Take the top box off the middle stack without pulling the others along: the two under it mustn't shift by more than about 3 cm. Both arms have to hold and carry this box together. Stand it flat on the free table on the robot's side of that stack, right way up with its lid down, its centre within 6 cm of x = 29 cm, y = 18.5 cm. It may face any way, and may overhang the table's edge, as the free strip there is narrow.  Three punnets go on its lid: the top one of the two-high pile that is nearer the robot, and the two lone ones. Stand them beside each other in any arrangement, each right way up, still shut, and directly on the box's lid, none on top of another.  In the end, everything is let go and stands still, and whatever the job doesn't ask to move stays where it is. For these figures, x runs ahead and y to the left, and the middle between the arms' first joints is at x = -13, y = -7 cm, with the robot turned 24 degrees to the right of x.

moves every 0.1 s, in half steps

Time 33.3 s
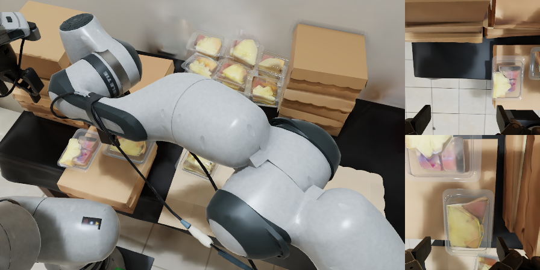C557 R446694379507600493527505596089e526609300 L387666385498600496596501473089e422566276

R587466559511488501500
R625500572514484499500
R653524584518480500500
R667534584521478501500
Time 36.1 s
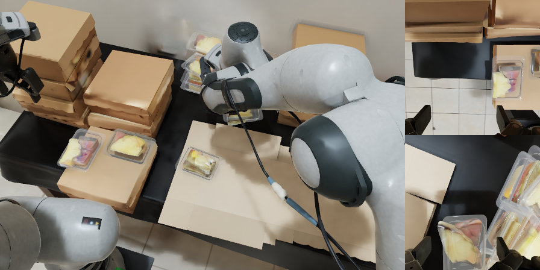C557 R522714423498597524491476597089e556594309 L387666385498600496596501473089e422566276

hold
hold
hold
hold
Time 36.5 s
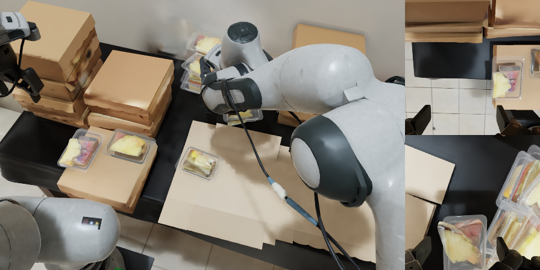C557 R522714423499597524492476597089e556594309 L387666385498600496596501473089e422566276

hold
R494508493494500500494
R489518488489500499494
R476548471473500498500
R463576458460502497500
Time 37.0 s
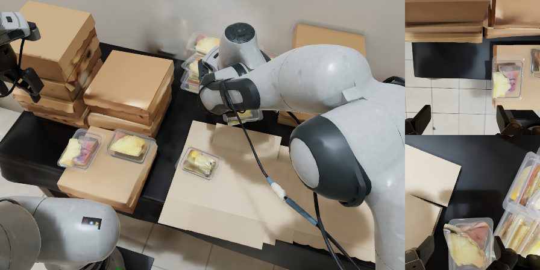C557 R520716420500598518492482598083e556595310 L387666385498600496596501473089e422566276

R461594466460502497500
R462604481465504500500
R473596498476504502500
R482584509483502504500
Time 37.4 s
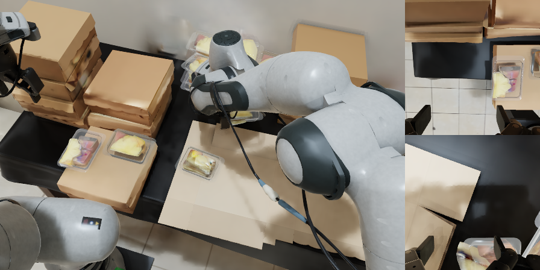C557 R517730415502600504492496600083e554604316 L387666385498600496596501473089e422566276

R487566514489502505500
R489552513491502504500
R488538509493502504500
R487532507493500504500
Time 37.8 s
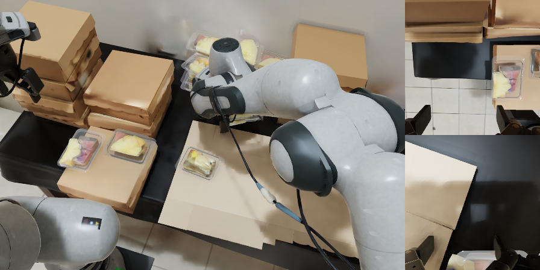C557 R517737417502600503493498600083e553611319 L387666385498600496596501473089e422566276

R488520503493500504500
R488512501493500504500
R489506499493500504500
R489504497493500504500
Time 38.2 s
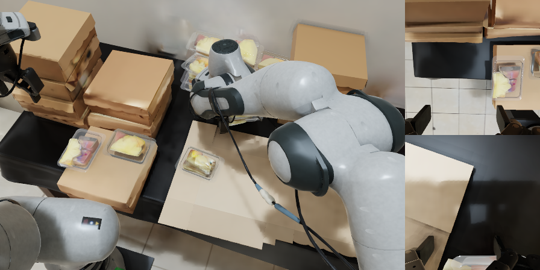C557 R517739418502600502493498600083e553613320 L387666385498600496596501473089e422566276

R490504494493500504500
R490504494493500504500
R491504496495500503500
R493504498
